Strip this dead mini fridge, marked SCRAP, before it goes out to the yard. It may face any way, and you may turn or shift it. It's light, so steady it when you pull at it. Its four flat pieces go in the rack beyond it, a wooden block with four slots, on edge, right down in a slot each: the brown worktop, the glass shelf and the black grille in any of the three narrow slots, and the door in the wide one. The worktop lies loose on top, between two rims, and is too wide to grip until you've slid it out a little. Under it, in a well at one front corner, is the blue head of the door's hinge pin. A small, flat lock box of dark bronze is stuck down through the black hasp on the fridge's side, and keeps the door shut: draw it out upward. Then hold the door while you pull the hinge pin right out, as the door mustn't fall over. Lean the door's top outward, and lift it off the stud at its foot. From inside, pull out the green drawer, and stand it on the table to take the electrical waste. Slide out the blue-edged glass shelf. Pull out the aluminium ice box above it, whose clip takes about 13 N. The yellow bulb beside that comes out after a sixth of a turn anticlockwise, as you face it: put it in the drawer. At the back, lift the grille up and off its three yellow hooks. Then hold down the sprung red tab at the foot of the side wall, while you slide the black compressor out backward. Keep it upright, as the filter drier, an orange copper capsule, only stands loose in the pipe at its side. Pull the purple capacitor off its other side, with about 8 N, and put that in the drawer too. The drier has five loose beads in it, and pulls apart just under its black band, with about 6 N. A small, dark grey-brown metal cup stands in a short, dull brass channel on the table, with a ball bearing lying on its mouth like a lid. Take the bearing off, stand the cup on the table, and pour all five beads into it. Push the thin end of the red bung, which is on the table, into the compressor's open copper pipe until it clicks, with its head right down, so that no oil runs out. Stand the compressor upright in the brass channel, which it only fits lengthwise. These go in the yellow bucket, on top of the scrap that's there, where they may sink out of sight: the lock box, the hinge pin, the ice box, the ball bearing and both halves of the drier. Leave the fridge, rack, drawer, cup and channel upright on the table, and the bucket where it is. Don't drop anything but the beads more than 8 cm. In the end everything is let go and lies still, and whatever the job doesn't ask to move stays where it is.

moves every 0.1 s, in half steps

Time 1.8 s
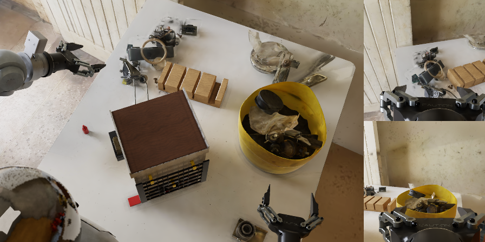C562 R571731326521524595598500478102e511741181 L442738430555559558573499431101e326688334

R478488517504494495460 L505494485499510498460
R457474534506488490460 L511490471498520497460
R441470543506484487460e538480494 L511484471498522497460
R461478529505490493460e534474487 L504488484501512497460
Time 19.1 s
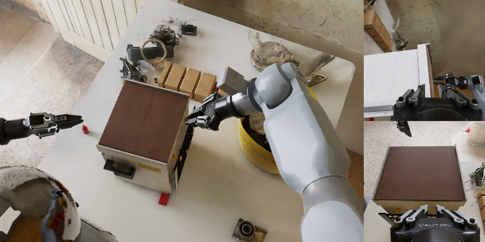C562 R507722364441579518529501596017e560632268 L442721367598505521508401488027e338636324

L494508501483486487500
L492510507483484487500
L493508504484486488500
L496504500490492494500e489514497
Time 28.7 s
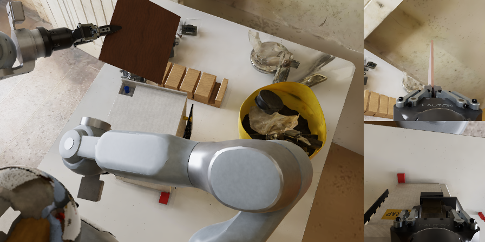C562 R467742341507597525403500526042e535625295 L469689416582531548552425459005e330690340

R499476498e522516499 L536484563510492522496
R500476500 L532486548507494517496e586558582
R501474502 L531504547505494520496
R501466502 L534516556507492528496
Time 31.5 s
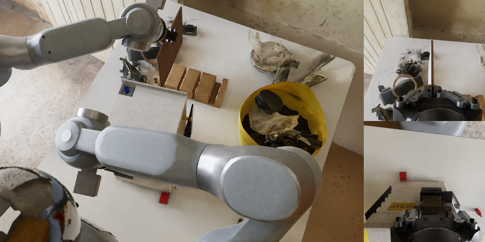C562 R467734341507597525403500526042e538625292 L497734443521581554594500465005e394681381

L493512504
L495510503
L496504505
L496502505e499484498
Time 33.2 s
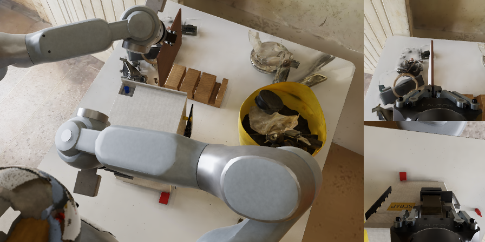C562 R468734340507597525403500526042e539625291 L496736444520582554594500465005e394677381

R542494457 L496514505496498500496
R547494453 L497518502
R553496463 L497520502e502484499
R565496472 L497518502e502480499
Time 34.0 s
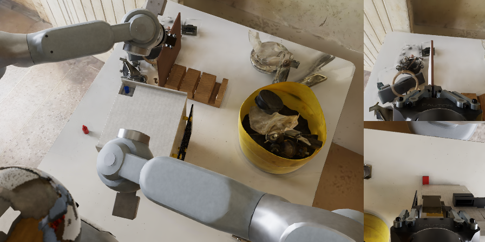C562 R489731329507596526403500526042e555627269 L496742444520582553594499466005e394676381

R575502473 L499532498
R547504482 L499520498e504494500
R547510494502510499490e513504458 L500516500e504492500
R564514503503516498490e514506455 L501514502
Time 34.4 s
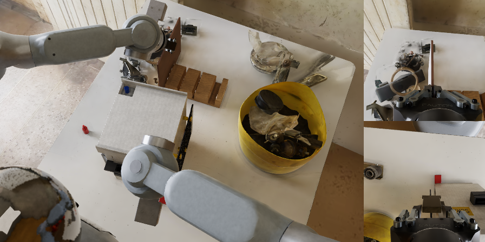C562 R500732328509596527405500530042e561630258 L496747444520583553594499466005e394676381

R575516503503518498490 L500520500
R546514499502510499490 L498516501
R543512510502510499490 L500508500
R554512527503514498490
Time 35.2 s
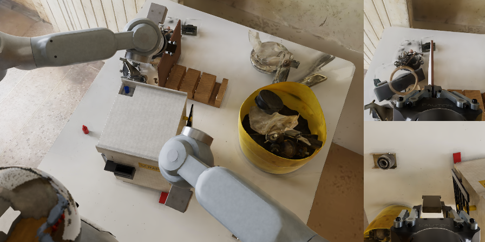C562 R521734337516594530411501546042e565634252 L496749444520583553594500466005e394677381

R555512547503514498490 Le502488499
R537510529502510499490 Le503486498
R536510530500510500490
R544510544502510499490
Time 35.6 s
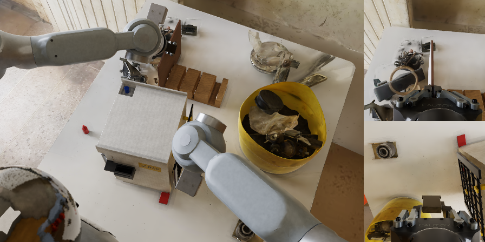C562 R529735346519593531414501552042e565635255 L496750444520582553594500466005e395676381

R552510551502512499490
R536510530500508500490
R538510531502508499490
R546510540502510499490
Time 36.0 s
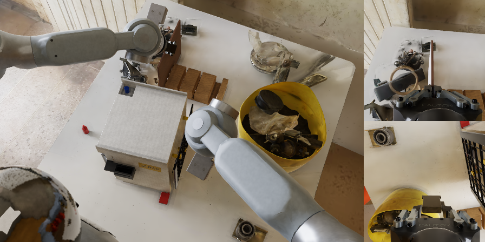C562 R537736354522592532418500557042e565636259 L496750444520583553594500466005e395676381

R555512547501512497490
R538510531499508498490
R539510528500506500490
R551512537502508499490
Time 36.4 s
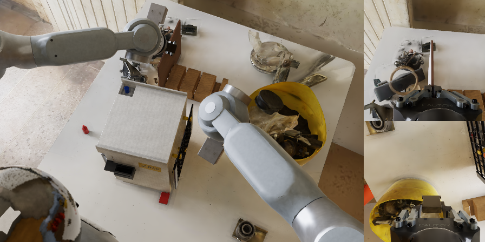C562 R545736363525591532421500561042e565637264 L496749444520583553594500466005e395675381

R562514543502510499490
R540512526500506500490
R543512524500506500490
R555516531501508497490
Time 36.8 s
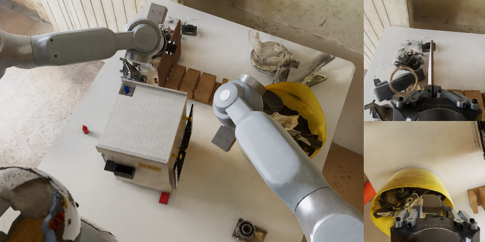C562 R554737370526591532423500564042e565639267 L496749444520583553594500466005e395675381

R566518536501510497490
R541514520
R519532505
R505550497
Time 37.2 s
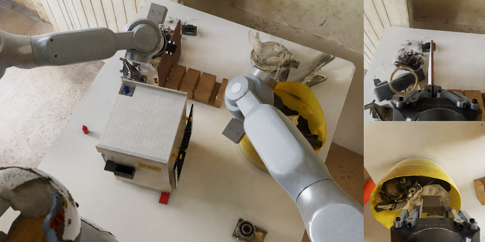C562 R561741375528590533425499566042e566641270 L496749444520583553594500466005e395675381

R505556493
R503536494
R501528495
R502528496
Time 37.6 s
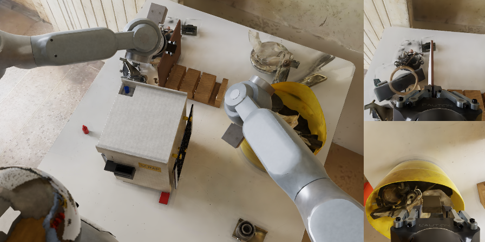C562 R561747375528590532425499567042e566644272 L496749444520583553594500466005e395675381

R502532492
R502528492
R501524495
R501524495
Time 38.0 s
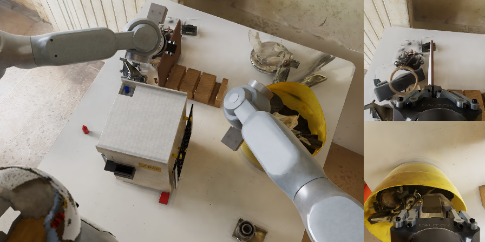C562 R561750374528590532425499566042e567645273 L496749444520583553594500466005e395675381

R501524495 Le502490499
R503524494 Le502490499
R503518494500500500519
R503512494500500500519
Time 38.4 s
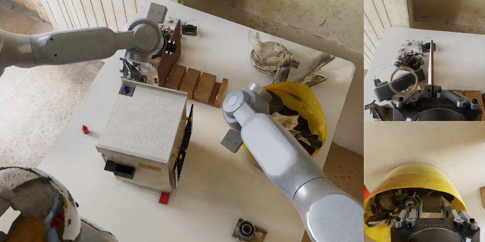C562 R561753375528590533425499566049e567646274 L495749444520582553594500466005e395674381

R502508492498502501516
R502508492497502499505
R503508494
R502508496
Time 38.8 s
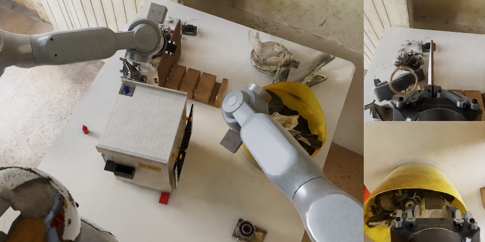C562 R561753374528590532425500567059e567646274 L496749444520582553594500466005e395674381

R504508495
R504508495
R503508494
R503508494
R503506494
R503506494
R501506495
R501506495
R501506495
R501506495
R501506495
R501506495
R501504497
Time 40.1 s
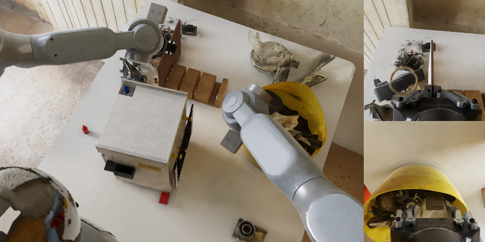C562 R561753374529590532426500567059e567646274 L496749444520582553594500466005e395674381

hold
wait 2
R498472497 L500500500500500500522
R496442493 L500500500500500500522
R494420497 L500500500500500500518
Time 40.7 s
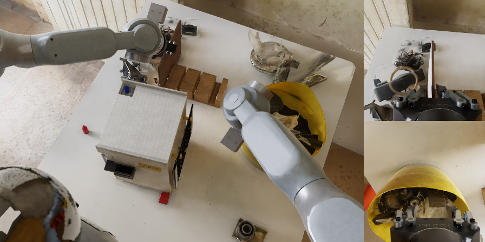C562 R561748372529591530426501567059e566643272 L496749444520582553594500466023e395674381

R492440502 L500500500500500500505
R476446507503490501500
R461442504503484501500
R457432509505482501500
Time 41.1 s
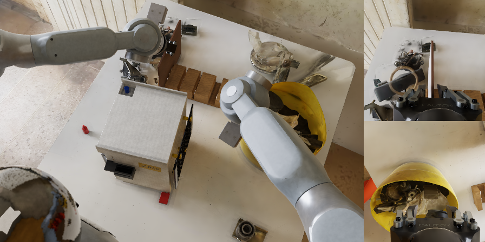C562 R556737372526591533421500562059e565639268 L496749444520582553594500466026e394674380

R436436509504472500461 L489460476499502498500
R415436512504464500461 L478422453498502497500
R413446513505466501473 L480424465498510488508
R425456513504470500491 L485460478496516481508
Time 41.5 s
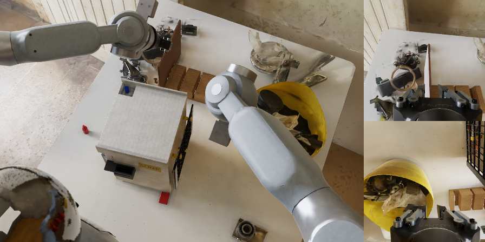C562 R542727373518590539410499543022e564635265 L493738438527582550592493461030e385670378

R432462509504472500500 L474478492495514482506
R430462510504472500500 L479474487496516481500
R427466509504472500500 L476474486498514480500
R427468509504472500500 L475478484498514480500
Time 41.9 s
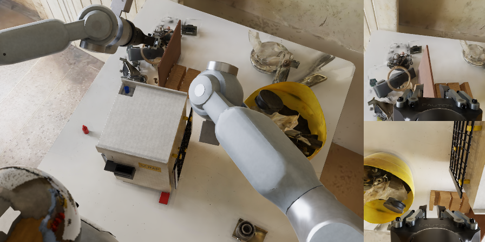C562 R528721375510589544403499525021e562633266 L488733436544578544585479452033e369673374

R427470509503472501500 L476482482499516482500
R427472509503472501500e480478509 L470486480499516482500
R427474509504474500500e478478510 L472486479499516482500
R433478508503474498500 L469488478499516482500
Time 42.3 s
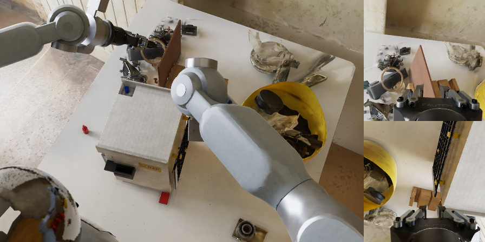C562 R514717377501589546400498506021e559631268 L484729432560571537575467442033e356677367

R426482508502472499500 L469490474501516481500
R425484510503474501500 L467494475502516483500
R426486512503474501500 L466498469502516483500e446506455
R425490513503472501500e476484523 L463498468502516483500e447506452
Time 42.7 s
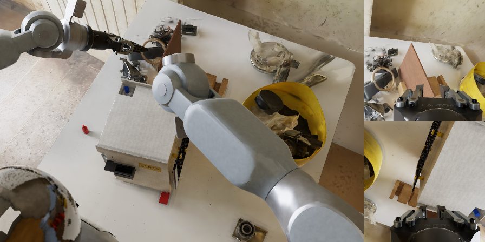C562 R499715378492588547401498486021e557630273 L478727426574561530562458433033e344680358

R427490514503474501500e471478521 L462500469503516485500
R436492513503474498500 L462504466504516484500
R434496517504474500500 L459508461504516484500
R428498516503474501500e471488530 L461510460503514485500
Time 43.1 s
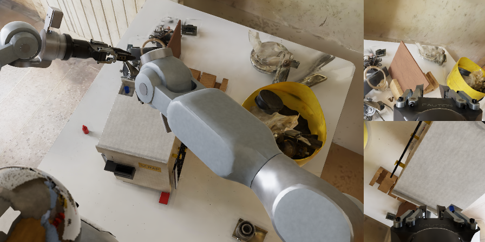C562 R485714381483587546406499467021e552629279 L470726419584549522547454425033e335683348

R429500517501474502500e462480531 L461512456507516484500
R438500524502474499500 L457516449510518485500
R447502524502476499500 L459518452507516489500
R466498513501486502500e470480512 L463518452508516491500
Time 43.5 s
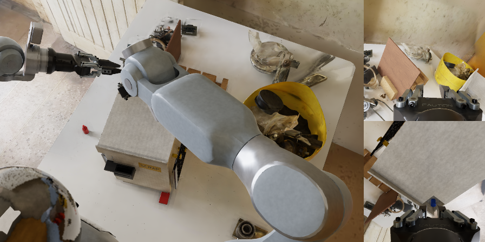C562 R472716385475587543413499451021e547627285 L463728409591539514531456416033e328684338

R489494504e465462490 L460522447511518491500
R507494505 L457526444512518493500
R504498502 L463526443512518498500
Re475474489 L466528441513518499500
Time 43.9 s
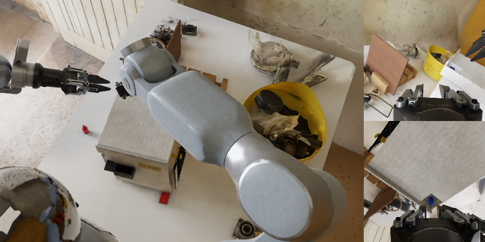C562 R472715385474587543413499450021e542623284 L455733397594534504517464408033e324685330

Re468468488 L468526440516518500500
R505494501 L467530438516518504500
R503496501 L471528438516518507500
L478524446514516508500
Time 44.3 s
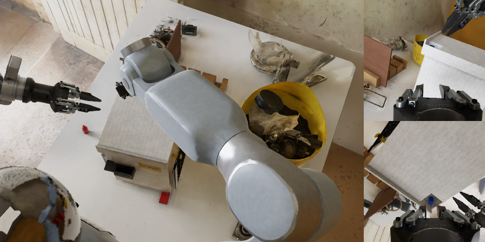C562 R472715385475587543413499450021e539619283 L449738385593537496505476403033e321684323

Re474478492 L482526444515516510500
Re469474490 L482528436517520513500e493484476
R506496503 L488518451511514512500e496484484
R504498502 L493516456513516515500
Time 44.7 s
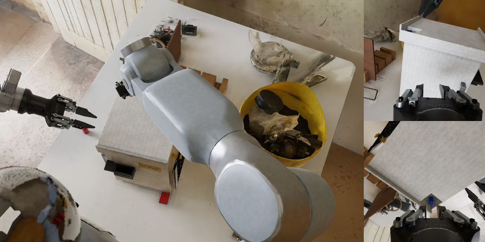C562 R472715385475587543413499450021e535616282 L445743374588547489495486401033e320682319

L490524446517520518500
Re483486494 L495514459510512510500
Re480484493 L498512464507510512500
L498516464510512517500
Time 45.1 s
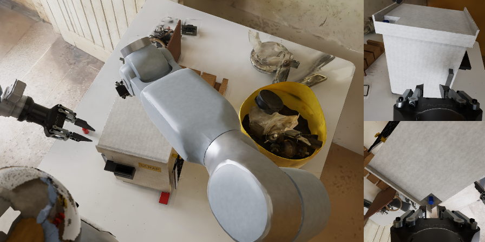C562 R472715386475587543413499450021e533615281 L444748366581557485486494401033e319682317

L500512463511512515500
L500508475507508508500
L501506481505506509500
L501508481504506511500
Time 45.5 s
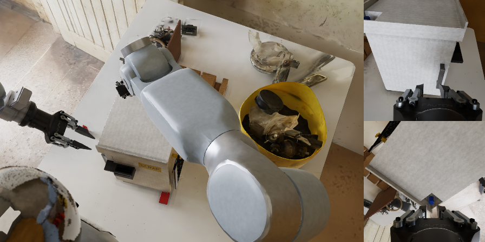C562 R472715386475587543413499450021e533614281 L444750361575564484481497402033e319682317

Re486490496 L504504479505508509500
Re485490495 L502504483504508507500
L501504486504506507500
L502504487504504507500
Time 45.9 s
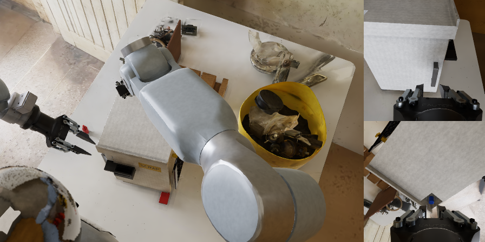C562 R472715386475587543413499450021e531613281 L444751358570569482476499403033e320682318

L504504486504506507500
L504502491504504502500
L502500496
hold
